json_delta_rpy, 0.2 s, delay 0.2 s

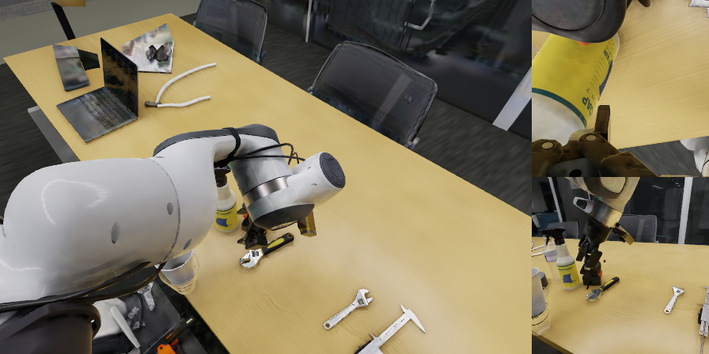R 421 162 122, -25 48 -84, -58 -77 -27, 69. Camera 182 -212 805, 43 51 -75, 76 -65 0

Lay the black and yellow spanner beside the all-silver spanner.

{"arm": {"position": {"x": -2.5, "y": -6.9, "z": -7.1}, "rotation": {"roll": -5.5, "pitch": -3.8, "yaw": 5.1}}}
